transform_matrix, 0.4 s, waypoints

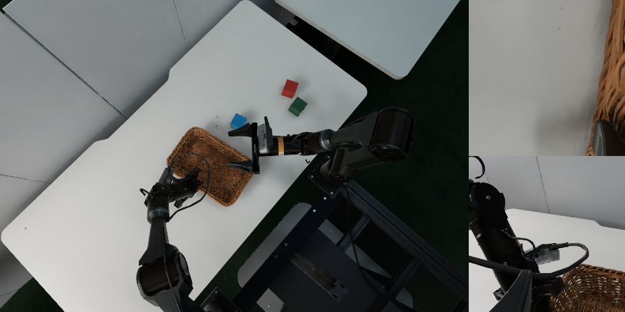R 288 -111 240, 72 69 -13, 65 -72 -24, 98. L 325 40 45, -12 -45 -88, 12 -89 44, 13. Camera 154 29 1018, 14 -16 -98, -75 -66 0
right matrix: 0.252 0.650 0.717 0.288 -0.087 -0.722 0.686 -0.111 0.964 -0.235 -0.126 0.240; gripper: 0.098
left matrix: 0.985 0.123 -0.125 0.325 0.054 -0.891 -0.451 0.040 -0.167 0.438 -0.884 0.045; gripper: 0.013

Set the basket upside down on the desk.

right matrix: 0.249 0.652 0.716 0.287 -0.088 -0.721 0.687 -0.112 0.964 -0.234 -0.122 0.241
left matrix: 0.984 0.120 -0.134 0.324 0.049 -0.897 -0.438 0.042 -0.173 0.425 -0.889 0.058; gripper: 0.000
